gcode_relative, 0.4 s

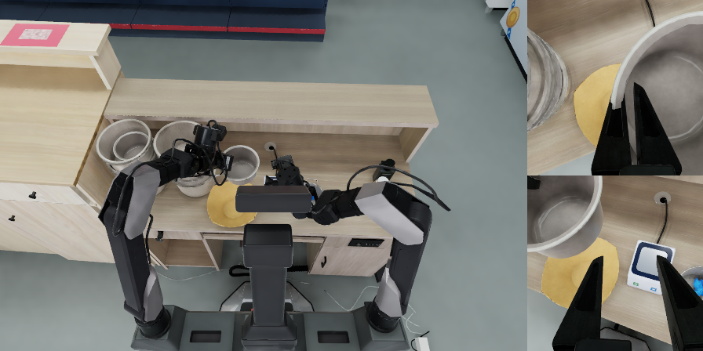R 338 -28 323, 81 31 -50, 31 -95 -9, 39. L 425 126 300, 56 -33 -76, -40 -91 10, 4. Camera -154 16 1130, 52 -1 -85, -2 -100 0

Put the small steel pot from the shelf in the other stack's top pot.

T1 G91 G1 X-24.3 Y-9.8 Z5.6 A1.1 B-2.4 C-0.3 S39.9
T2 G91 G1 X16.1 Y32.9 Z26.1 A-0.1 B1.0 C3.7 S0.0
